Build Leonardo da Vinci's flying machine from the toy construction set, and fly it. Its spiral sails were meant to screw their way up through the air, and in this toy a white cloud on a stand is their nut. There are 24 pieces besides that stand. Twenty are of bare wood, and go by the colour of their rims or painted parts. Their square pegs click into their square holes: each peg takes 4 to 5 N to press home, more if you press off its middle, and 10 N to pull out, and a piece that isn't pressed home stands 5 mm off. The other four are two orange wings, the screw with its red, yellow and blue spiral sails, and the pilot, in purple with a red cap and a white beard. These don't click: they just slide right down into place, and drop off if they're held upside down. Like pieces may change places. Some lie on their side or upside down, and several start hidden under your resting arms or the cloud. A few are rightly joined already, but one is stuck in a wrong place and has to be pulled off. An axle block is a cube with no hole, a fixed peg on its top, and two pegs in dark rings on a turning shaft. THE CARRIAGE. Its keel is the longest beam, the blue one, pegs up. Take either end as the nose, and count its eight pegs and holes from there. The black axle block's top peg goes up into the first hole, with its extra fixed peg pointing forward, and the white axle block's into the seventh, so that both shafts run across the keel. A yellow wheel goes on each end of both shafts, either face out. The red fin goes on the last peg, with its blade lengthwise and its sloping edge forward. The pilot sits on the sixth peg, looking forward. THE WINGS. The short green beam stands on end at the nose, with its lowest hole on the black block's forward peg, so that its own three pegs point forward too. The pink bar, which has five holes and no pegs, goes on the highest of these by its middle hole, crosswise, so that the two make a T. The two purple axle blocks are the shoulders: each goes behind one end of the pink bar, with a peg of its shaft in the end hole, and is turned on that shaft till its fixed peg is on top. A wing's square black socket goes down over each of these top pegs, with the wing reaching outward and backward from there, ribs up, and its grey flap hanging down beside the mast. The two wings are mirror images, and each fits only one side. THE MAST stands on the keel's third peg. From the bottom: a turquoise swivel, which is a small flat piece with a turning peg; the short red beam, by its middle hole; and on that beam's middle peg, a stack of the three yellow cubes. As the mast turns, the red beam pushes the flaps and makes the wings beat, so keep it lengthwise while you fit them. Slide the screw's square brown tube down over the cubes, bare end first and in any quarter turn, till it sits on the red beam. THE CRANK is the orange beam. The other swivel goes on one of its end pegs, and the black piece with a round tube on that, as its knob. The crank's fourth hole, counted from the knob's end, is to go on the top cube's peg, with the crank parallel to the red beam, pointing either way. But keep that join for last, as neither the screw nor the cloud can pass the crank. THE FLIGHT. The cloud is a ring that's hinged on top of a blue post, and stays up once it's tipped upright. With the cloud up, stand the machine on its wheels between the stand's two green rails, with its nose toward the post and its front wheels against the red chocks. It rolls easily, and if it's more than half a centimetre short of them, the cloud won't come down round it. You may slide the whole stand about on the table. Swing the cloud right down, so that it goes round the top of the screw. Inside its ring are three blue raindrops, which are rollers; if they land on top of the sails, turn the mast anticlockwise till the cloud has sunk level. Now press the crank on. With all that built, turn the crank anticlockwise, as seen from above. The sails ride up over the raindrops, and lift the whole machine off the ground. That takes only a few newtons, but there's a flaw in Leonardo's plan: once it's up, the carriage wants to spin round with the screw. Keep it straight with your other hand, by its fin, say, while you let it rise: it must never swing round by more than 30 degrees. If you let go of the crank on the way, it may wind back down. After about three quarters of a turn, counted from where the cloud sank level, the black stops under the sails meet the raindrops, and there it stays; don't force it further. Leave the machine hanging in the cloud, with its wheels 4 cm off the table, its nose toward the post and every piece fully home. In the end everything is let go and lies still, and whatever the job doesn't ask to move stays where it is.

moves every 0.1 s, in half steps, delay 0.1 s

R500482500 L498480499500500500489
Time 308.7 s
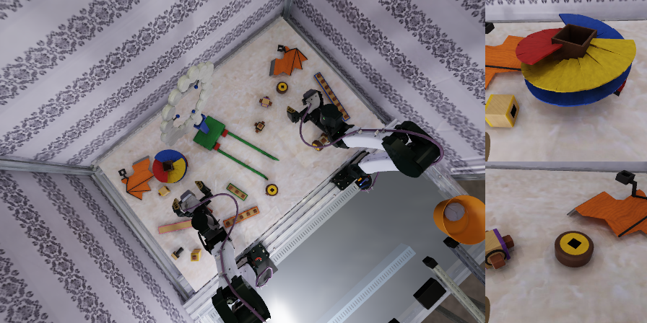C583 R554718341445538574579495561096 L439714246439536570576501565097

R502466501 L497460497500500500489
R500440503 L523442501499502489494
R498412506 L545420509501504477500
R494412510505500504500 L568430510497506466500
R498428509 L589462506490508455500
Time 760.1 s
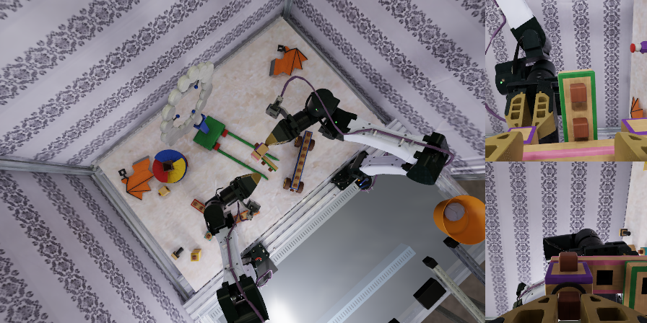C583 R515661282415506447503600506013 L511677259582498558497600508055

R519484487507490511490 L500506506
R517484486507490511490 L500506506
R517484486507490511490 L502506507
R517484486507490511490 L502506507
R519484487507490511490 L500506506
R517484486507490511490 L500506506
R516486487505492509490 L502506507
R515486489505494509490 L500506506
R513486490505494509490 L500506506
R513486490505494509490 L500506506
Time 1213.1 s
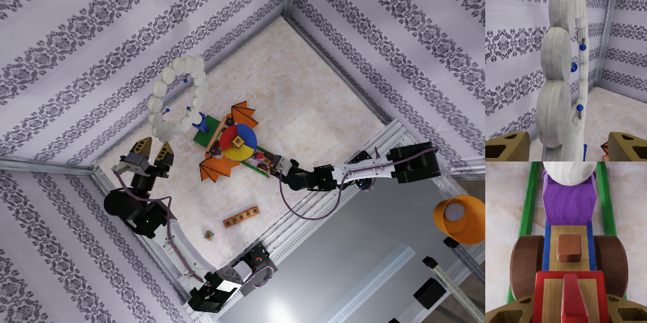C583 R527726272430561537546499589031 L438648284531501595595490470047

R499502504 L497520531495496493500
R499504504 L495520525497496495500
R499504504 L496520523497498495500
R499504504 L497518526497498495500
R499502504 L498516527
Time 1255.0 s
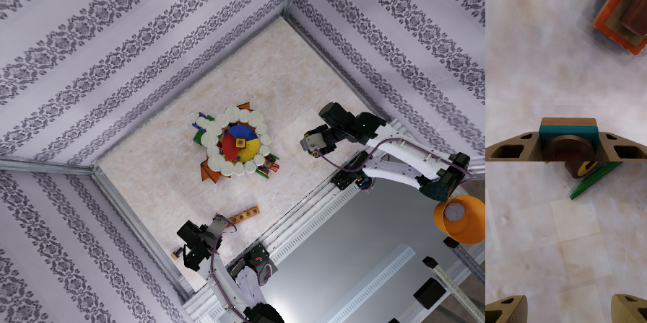C583 R562710288454587481460499592050 L467727202498600500581502442031

L585450529503524484490
L585452535506526484490
L574456533507522485490
L577458536506522484490
L580462538504524485490
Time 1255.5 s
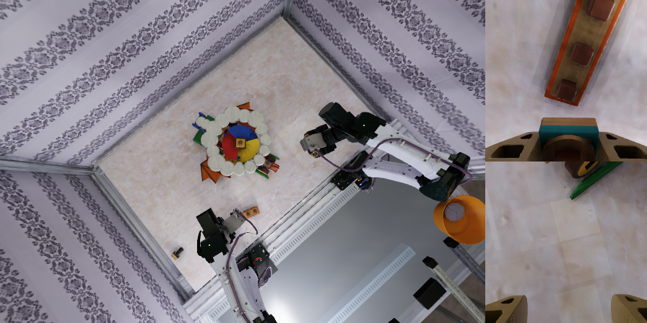C583 R562710288454587481460499592050 L481722208504600499568496426031

L573464535504522485490
L575472535503522484490
L578480534499522483490
L578484537499522483490
L576490537499520483490
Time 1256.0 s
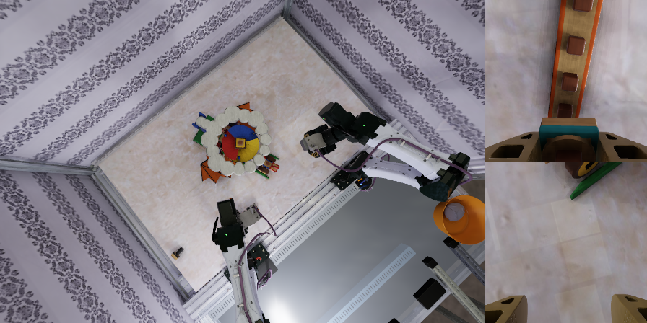C583 R562710288454587481460499592050 L493720215507600498552495415031

L569494537500514484490
L564496536502514486490
L545492533506506487490
L537494534507502488490
L531496534507502488490
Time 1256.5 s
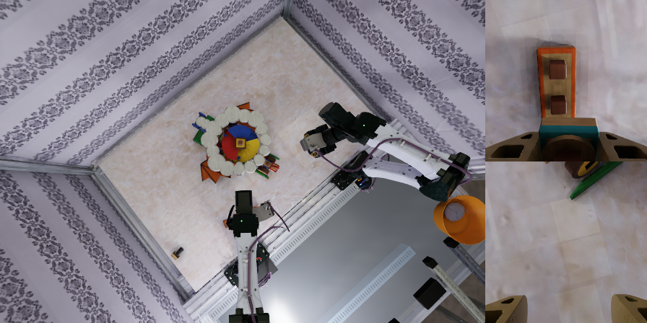C583 R562710288454587481460499592050 L504722218511599492541489410031

L534500534507502488490
L530496533507502488490
L525496529507500488490
L521498525506500490490
L520500522506500490490
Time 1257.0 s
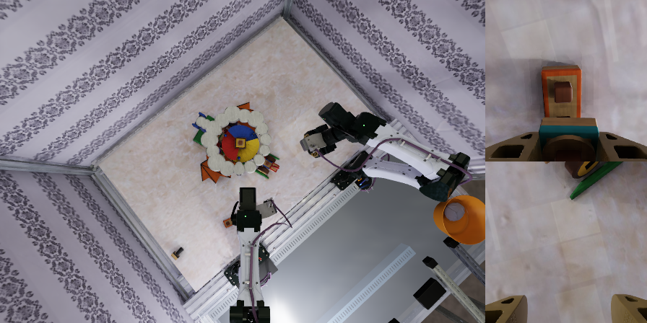C583 R562710288454587481460499592050 L507725221512599492540488409031

L519498518506500490490
L517502514506500490490
L515506510503500490490
L515506507502500491490
L515504504501500490490
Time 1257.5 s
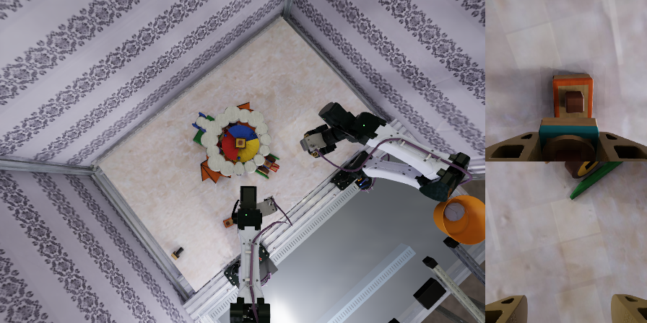C583 R562710288454587481460499592050 L507726223512599495539490409031

L515500504501500490490
L514498502501500490490
L514498502501500490490
L513498500501500490490
L513498500499500492490
L514498499499500492490
L513498500499500492490
L513498500499500492490
L513498500499500492490
L513498500499500492490
L513498500499500492490
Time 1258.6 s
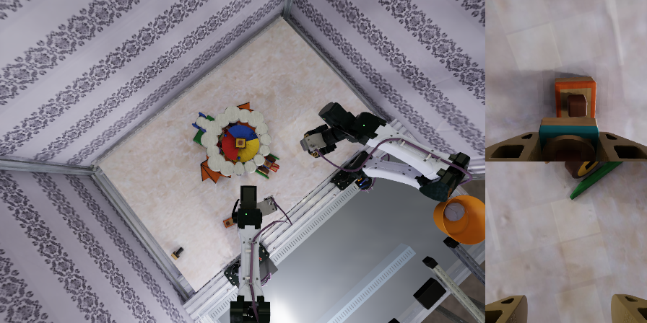C583 R562710288454587481460499592050 L507727223513599495539490409031

L513496500499500492490
L510498501501500493490
L506496500
L503498500
hold
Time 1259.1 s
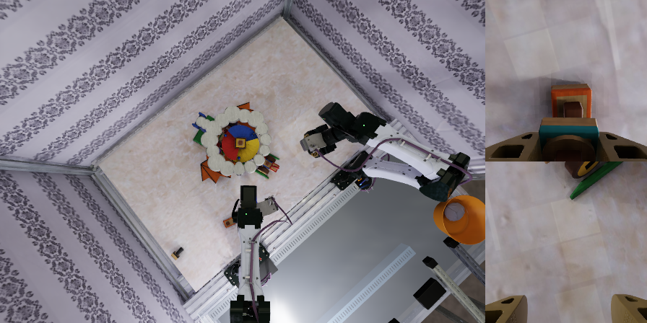C583 R562710288454587481460499592050 L509726223516599495539489409031

hold
L502504501498498499490
L502510501
L500512500496496499490
L500514500
L500516500496496499490
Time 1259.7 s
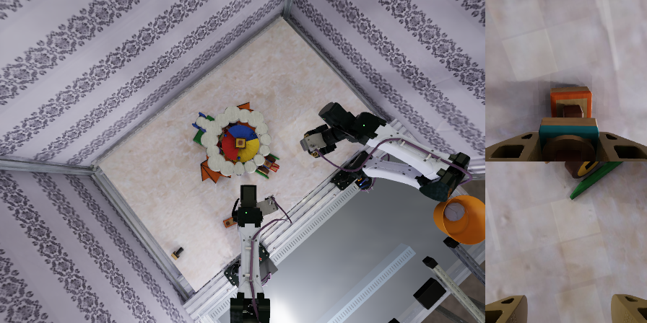C583 R562710288454587481460499592050 L509728223516598493540487409031

L502512501
L500506500
hold
hold
hold
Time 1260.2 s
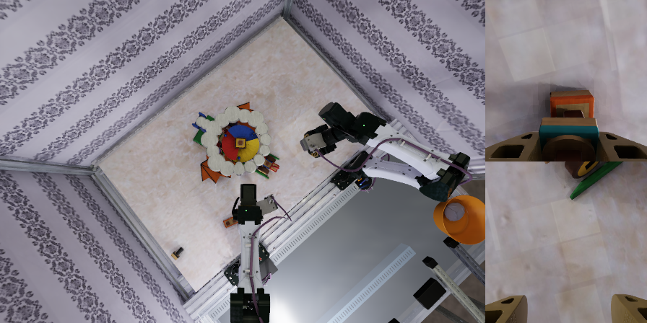C583 R562710288454587481460499592050 L509729223517598492540486410031

L501504498
L500506497497500500490
L500508497
L500508497494500500490
L500508497
L500506497
L498504499
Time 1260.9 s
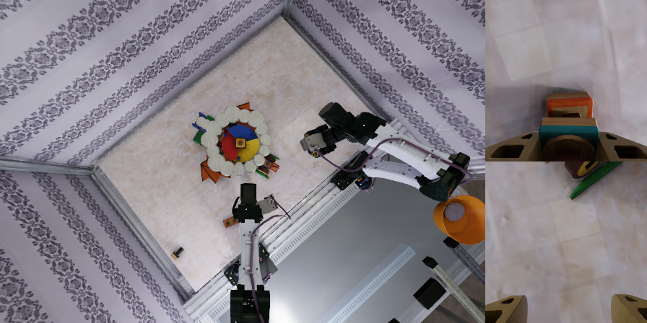C583 R562710288454587481460499592050 L509731223517598490540484410031

L498504499
L501506496497500500490
L505506494
L509506492496500499490
L513506490
L515506489
L519506487494504498490
L520506485494504498490
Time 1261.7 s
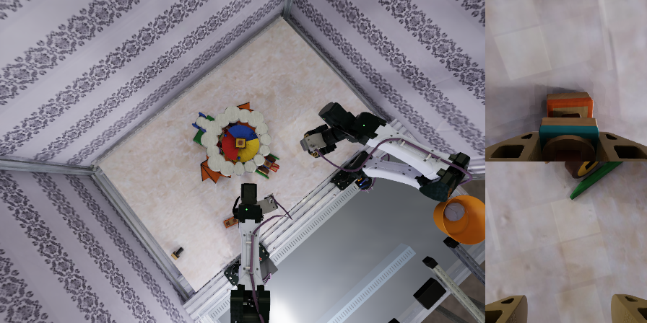C583 R562710288454587481460499592050 L510731223516598490542484411031

L520506485495504496490
L517506486495502496490
L512506486495502496490
L506502492
L505500494
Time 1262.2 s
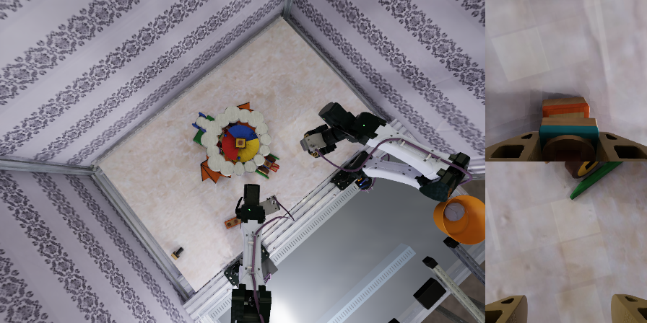C583 R562710288454587481460499592050 L512731221517598489540483410031

L505500494
L505500494
L505500494
L505500494
L505500494
L504500495
L504500495
L502504494499500502490
L502506494500502506490
L501508493504502508490
L499510492505502512490
L496512492507502514490
L496514492506500515490
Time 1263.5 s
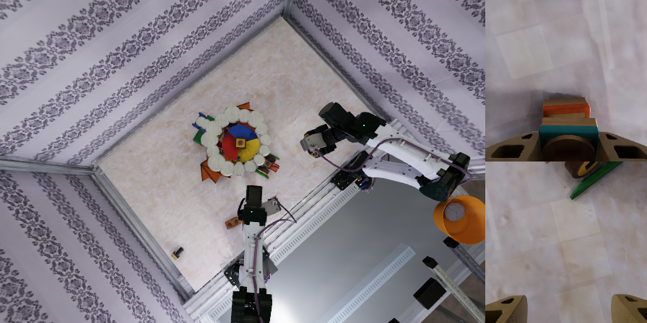C583 R562710288454587481460499592050 L512731221513599492540487409031

L496512492506500515490
L496512492506500515490
L495512491506500515490
L495512491507502514490
L494512492507502514490
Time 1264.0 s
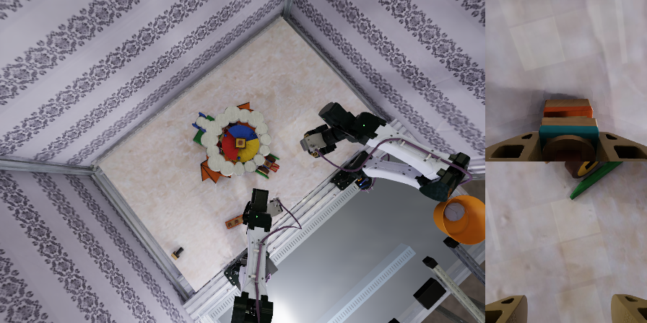C583 R562710288454587481460499592050 L512732221507600497541494409031

L494510492506500515490
L492510494501500511490
L490508494501500508490
L488506495499500507490
L488506495499500507490
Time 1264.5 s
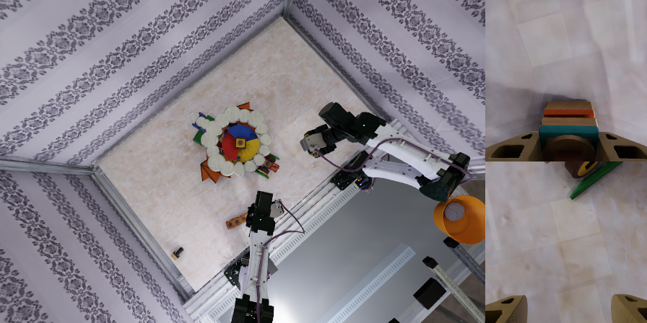C583 R562710288454587481460499592050 L513733221503600500540499409031

L486512491496500507490
L486520486494500508490
L484524482494500508490
L484528476491500508490
L484528476491500508490
L484528476491500508490
L486518488496500507490
L488508498500500506490
L489504504502500507490
L489502507503500505490
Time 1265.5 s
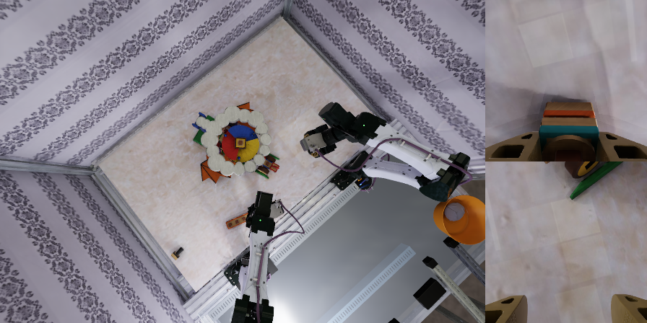C583 R562710288454587481460499592050 L513733221503600500540499409031

L489502507503500505490
L489502507503500505490
L489502507503500505490
L489502507503500505490
L489502507503500505490
L489502507503500505490
L491502505503500505490
L491502505503500505490
L489502507503500505490
L489502507503500505490
L489502507503500505490
L491502505503500505490
L489502507503500505490
L491502505503500505526
L491502505503500505526
L489502507503500505523
L493496512503500505500
L491496514506500505500
L491496514505500504500
L497474510
L500452506501500498500
L490436502502488504500
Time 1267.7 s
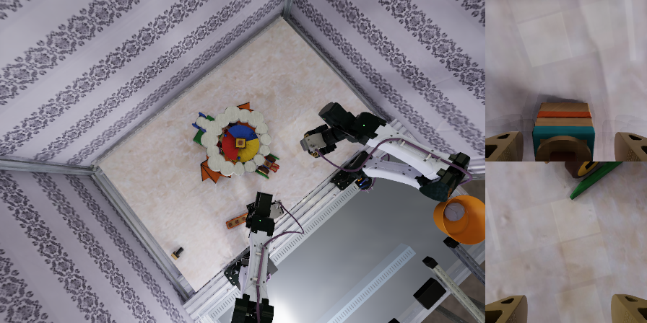C583 R562710288454587481460499592050 L513734219503600499540498409055

L482422503505478507500
L470430498504464511500
L458444491501454517500
L448456488500446521500
L441460490504444524500
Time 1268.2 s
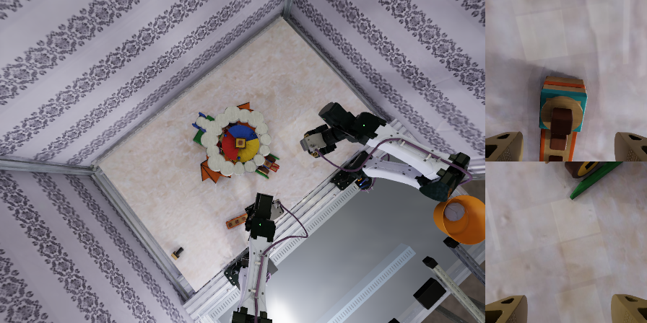C583 R562710288454587481460499592050 L511726218501600499553498415055

L438460493508442525500
L439462495511442525500
L440464494511442525500
L440468491509442526500
L438472490509442526500
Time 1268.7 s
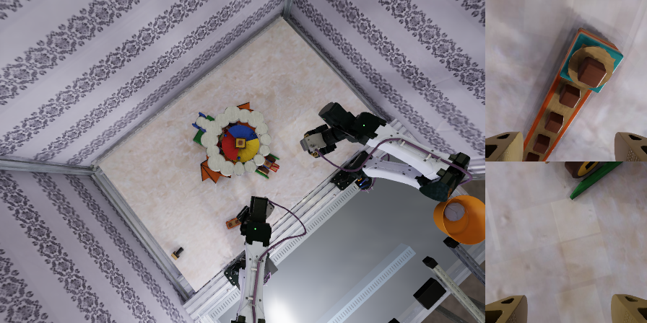C583 R562710288454587481460499592050 L504723216492600499578505437055

L438474487509442526500
L436476486511442527500
L436478483510444529500
L437482479508444528500
L436484477508444528500
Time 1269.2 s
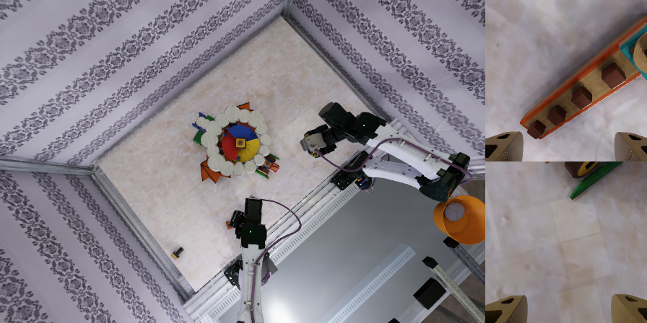C583 R562710288454587481460499592050 L496722214483598498593516466055

L436484477510444529500
L437482479510444529500
L437482479511444530500
L437482479511444530500
L450482482509458526500
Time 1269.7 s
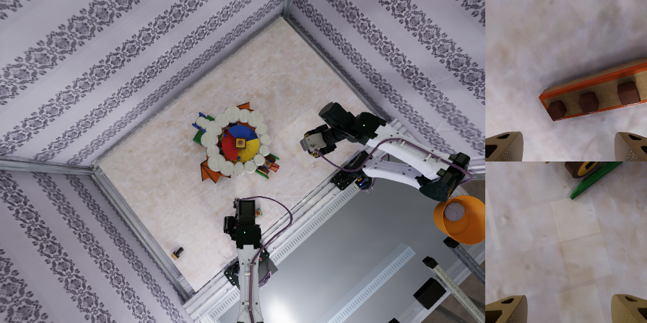C583 R562710288454587481460499592050 L488722211474596495597526498055

L453482484511462525500
L455482486509464523500
L452482486509464523500
L458480491508474522500
L461482491508476522500
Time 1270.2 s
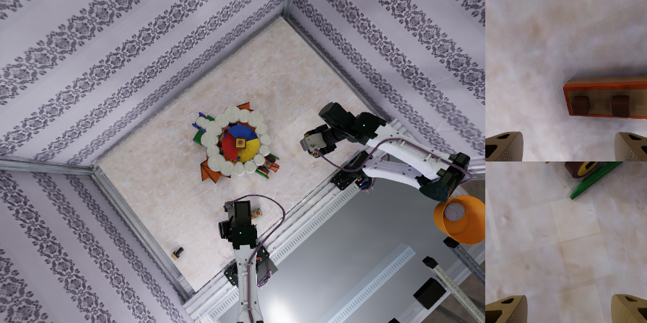C583 R562710288454587481460499592050 L483723209469595492592532520055

L461482491508476522500
L459484489508474522500
L458484491509472523500
L463482495508478522500
L467482499507484519500
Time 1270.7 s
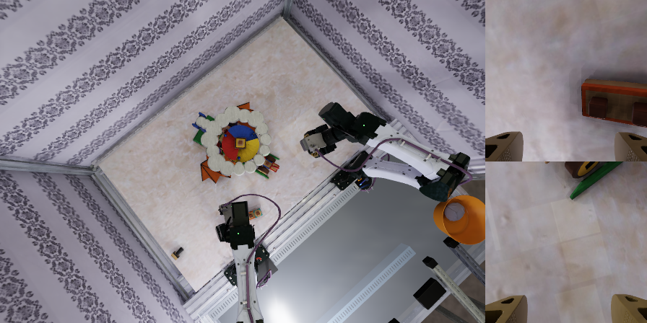C583 R562710288454587481460499592050 L480723207465593489587536533055

L470482501507490516500
L473482501506494515500
L475482502504494514500
L476482504504496514500
L476482504506496515500
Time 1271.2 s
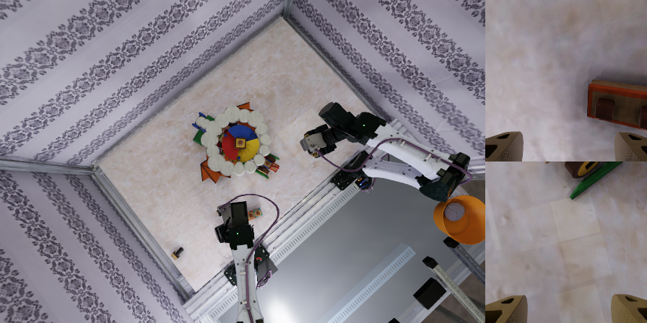C583 R562710288454587481460499592050 L480723207464593488585537536055

L476482504506496515500
L476482504504496514500
L476482504504496514500
L476482504504496514500
L476482504504496514500
L476482504504496514500
L476482504504496514500
L478484505504496514500
L483486504504498511500
L489488507505500507500
L494488508505500504500
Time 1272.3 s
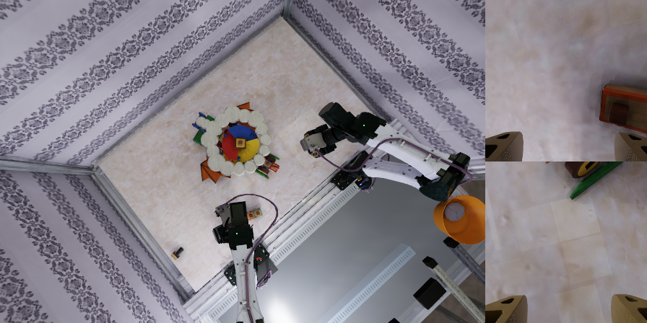C583 R562710288454587481460499592050 L477722206460591488583541537055

L495490506
L495490506
L496490507
L496490507
L496492507
L496490507
L496490507
L496490507
L485492503508486509500
L471494497511472515500
L464496493514460517500
L461500491516454521500
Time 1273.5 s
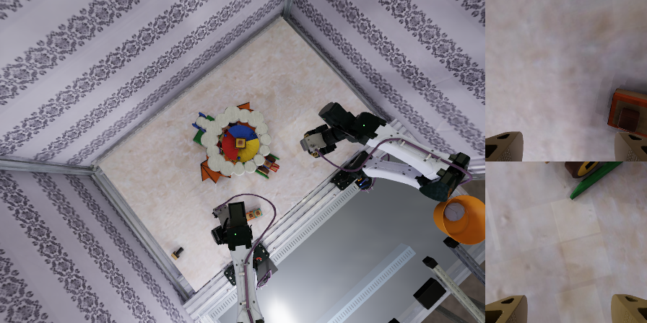C583 R562710288454587481460499592050 L475721206458590487578543545055

L459502489515452523500
L459506487515452523500
L459510484512452523500
L460514482512452523500
L460514482511454525500
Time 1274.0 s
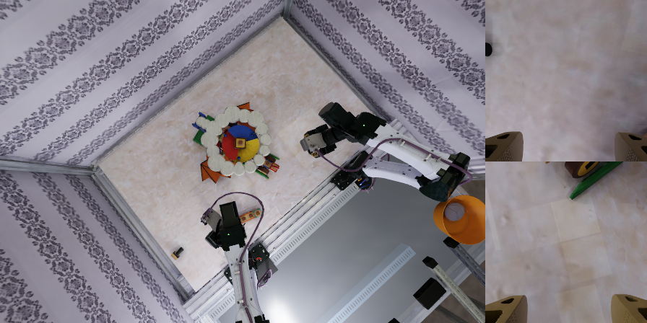C583 R562710288454587481460499592050 L467721203451585481552546572055

L460514482512454526500
L460512482514454527500
L461512481514454527500
L460512479514454527500
L460512479512454529500
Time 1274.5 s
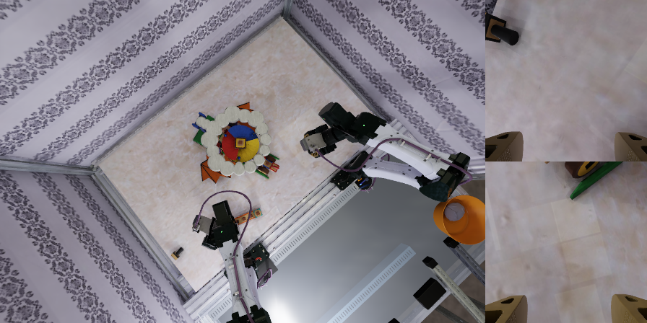C583 R562710288454587481460499592050 L459722200446580473521544587055

L460514479512454529500
L460514479511454530500
L460512479513456532500
L460512479513456532500
L460510479514458533500
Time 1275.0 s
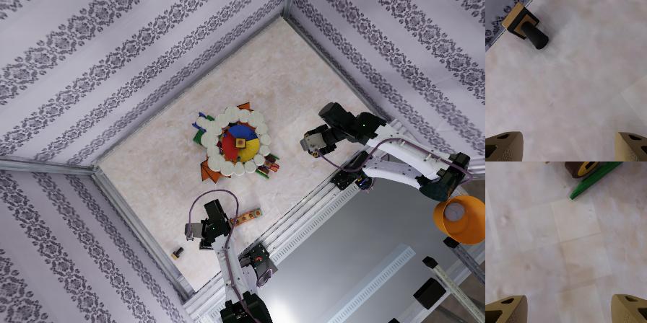C583 R562710288454587481460499592050 L452724197443573464488536592055

L460512477513458534500
L458512478513458534500
L460512477512458536500
L461512478512460536500
L460510479512460539500
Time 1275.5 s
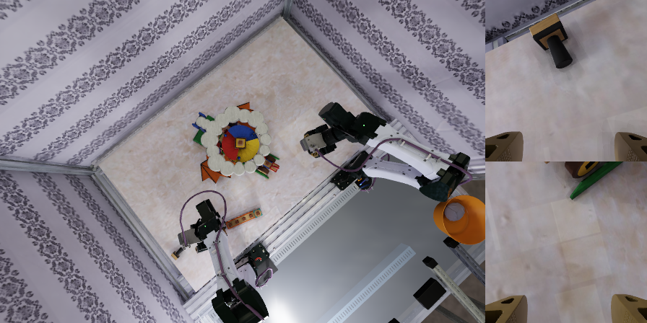C583 R562710288454587481460499592050 L445727192441566453457523587055

L460508482513464537500
L463506485512468536500
L466502490510474532500
L475500495506482524500
L477500496503486518500
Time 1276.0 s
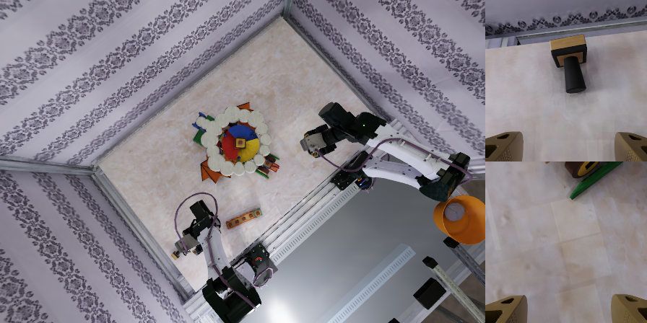C583 R562710288454587481460499592050 L440728188440560446438509578055

L477500496503488518500
L475502495501488517500
L477504494501488517500
L481502495501490514500
L484500497499494510500
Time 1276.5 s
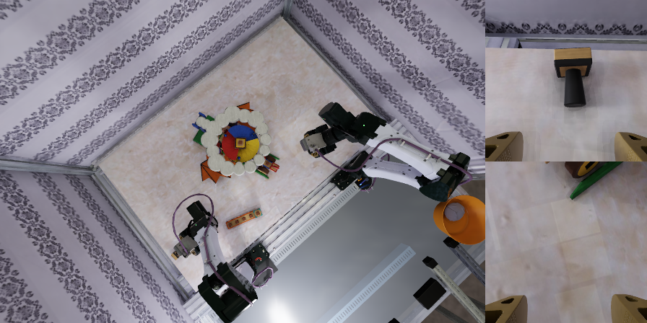C583 R562710288454587481460499592050 L437729187440556443431499572055

L489498501496496507500
L490500502496498505500
L492500501495500503500
L494498500493500502500
L494498500493500502500
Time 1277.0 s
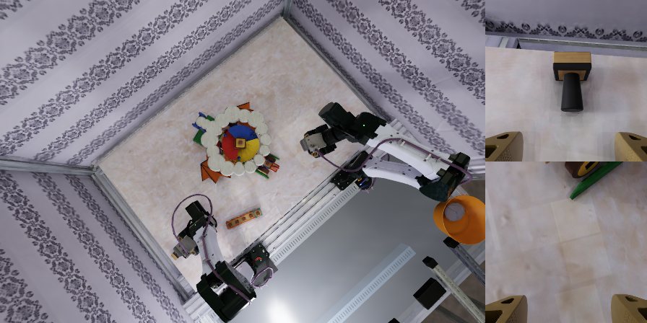C583 R562710288454587481460499592050 L437729187440556443430497571055

L494498500493500502500
L496500499494502500500
L496500499493502499500
L496500499493502499500
L496498499493502499500
L496500499493502499500
L496500499493502499500
L496500499493502499500
L496500499493502499500
L496500499493502499500
L496500499493502499500
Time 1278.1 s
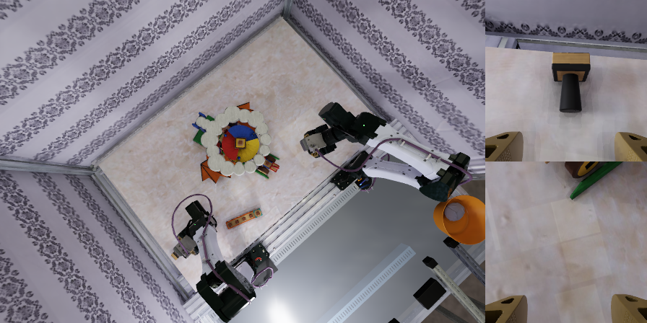C583 R562710288454587481460499592050 L436729187440555443429496571055

L497498500
L497498500
hold
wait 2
L486504488498500496500
L477510481500498494500
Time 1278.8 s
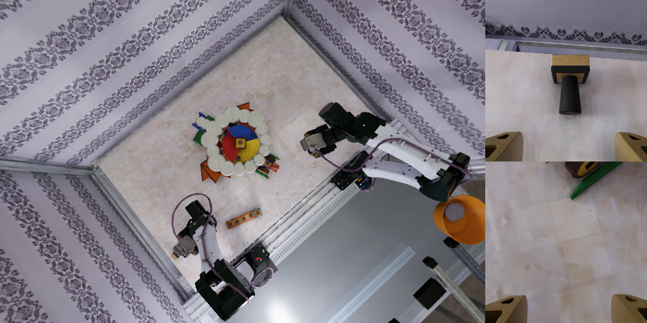C583 R562710288454587481460499592050 L436729187439554442430497571055

L472514477
L477518484
L485522487501504496500
L492524488500504494500
L496524486500504494500
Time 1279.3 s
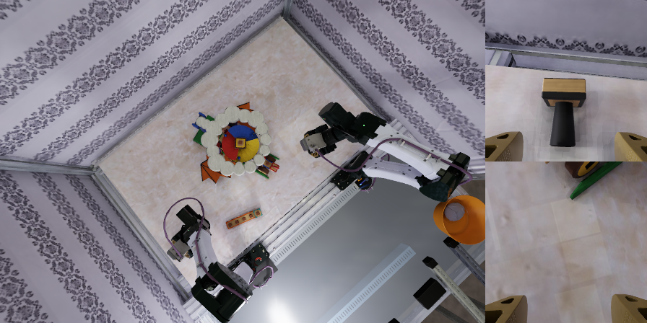C583 R562710288454587481460499592050 L430730183441554440428497569055

L501522490500504494500
L501522490500504494500
L499522489
L499524486
L502522488
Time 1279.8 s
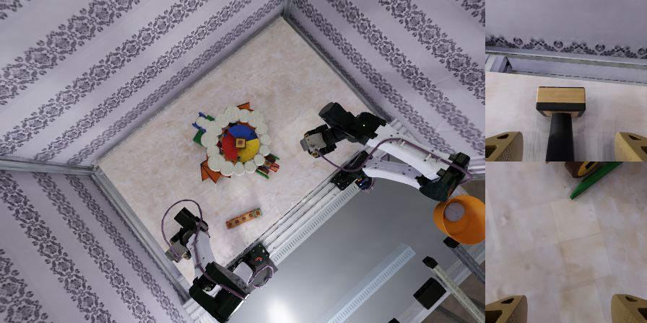C583 R562710288454587481460499592050 L428732181441554440428498569055

L505518494
L507516498
L510516498
L511516496
L511516496
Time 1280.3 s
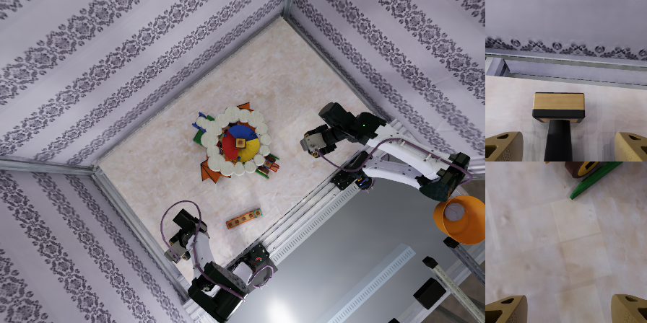C583 R562710288454587481460499592050 L427732181440554441429498570055

L511514496
L512514495
L512514495
L512516495
L512514495
L511514496
L511514496
L511514496
L511514496
L511514496
L511514496
L508510499
L503508503
L502506504
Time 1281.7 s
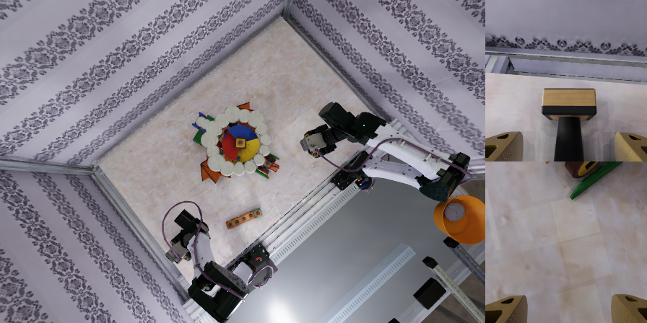C583 R562710288454587481460499592050 L428734180441554440429499570055

L502506504
L502506504
L502506504
L502506504
L503506503
L502506504
L503506503
L503504503
L502504501
L502504501
L502504501
L502504501503500500460
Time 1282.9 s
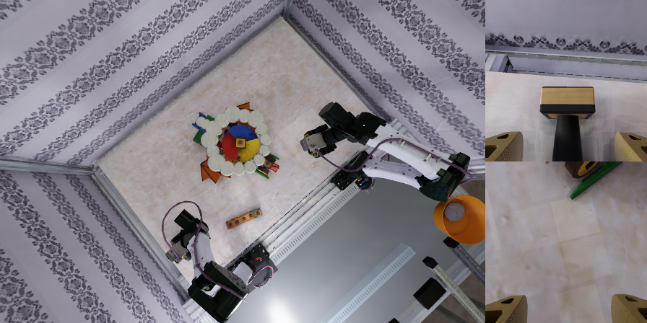C583 R562710288454587481460499592050 L428734180441555441429499570055

L502504501501500498460
L502504501501500498463
L502502501501500498482
L502502501501500498483
L502502501501500498483
